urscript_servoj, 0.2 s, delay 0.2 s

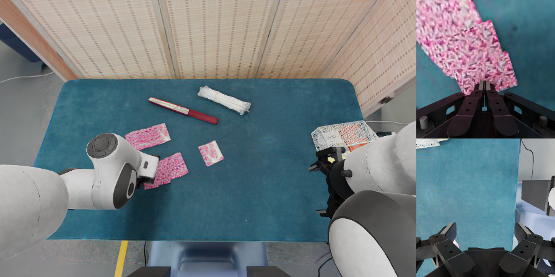R joints -1 -41 0 -154 1 113 45, 331 -253 317, 1 2 -100, -100 2 -1, 85. L joints -3 16 1 -149 -1 166 53, 433 234 22, 0 0 -100, -99 17 0, 2. Camera 268 -13 763, 39 1 -92, -1 -100 -1
servoj([-0.0180, -0.7215, 0.0027, -2.6804, 0.0171, 1.9725, 0.7814]) # right
rq_move(0) # right
servoj([-0.0608, 0.2879, 0.0175, -2.6048, -0.0235, 2.8933, 0.9314]) # left
rq_move(250) # left

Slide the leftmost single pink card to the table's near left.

servoj([-0.0208, 0.2303, 0.0238, -2.7277, -0.0371, 2.9532, 0.9712]) # left
rq_move(255) # left
